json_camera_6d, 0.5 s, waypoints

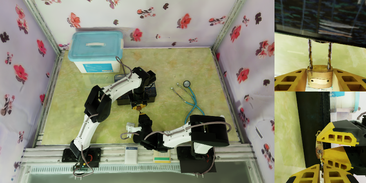R 23 130 924, -24 -67 70, -1 -72 -70, 2. L 7 90 961, -1 70 72, 97 -17 18, 29. Camera 960, 0 -49 -87
{"right": {"position": [0.023, 0.130, 0.924], "rotation": [-0.970, 0.175, -0.170, -0.007, -0.718, -0.696], "gripper": 0.002}, "left": {"position": [0.007, 0.090, 0.961], "rotation": [-0.250, -0.695, 0.674, 0.968, -0.173, 0.181], "gripper": 0.029}}

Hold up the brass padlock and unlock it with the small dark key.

{"right": {"position": [0.021, 0.123, 0.931], "rotation": [-0.970, 0.174, -0.171, -0.006, -0.718, -0.696], "gripper": 0.000}, "left": {"position": [0.007, 0.090, 0.961], "rotation": [-0.250, -0.695, 0.674, 0.968, -0.173, 0.180], "gripper": 0.000}}
